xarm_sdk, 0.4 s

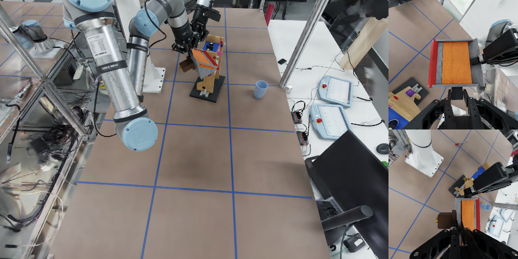R 349 -323 453, 23 20 -95, 84 46 30, 7. L 353 -218 429, -28 -48 -83, -76 -42 50, 35. Camera 414 -1141 1008, -3 58 -82, 100 6 0
right.set_servo_cartesian([349.1, -323.4, 453.5, 162.7, -3.8, 119.9])
right.set_gripper_position(70)
left.set_servo_cartesian([353.3, -218.2, 429.1, 148.9, -14.3, -52.6])
left.set_gripper_position(338)

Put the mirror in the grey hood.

right.set_servo_cartesian([349.1, -323.3, 453.4, 162.7, -3.8, 119.9])
right.set_gripper_position(0)
left.set_servo_cartesian([353.1, -215.8, 429.4, 148.9, -14.2, -52.6])
left.set_gripper_position(502)
